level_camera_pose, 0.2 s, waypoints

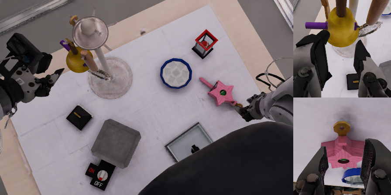R 307 1071 202, -20 97 16, -64 0 -77, 39. L -218 793 245, 56 56 61, 74 0 -67, 26. Camera 1134, 0 98 21, 100 0 0
R577768300480597516436500423039 L445698311556556561574500433026

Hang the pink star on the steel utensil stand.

R577772301480597517437500422040
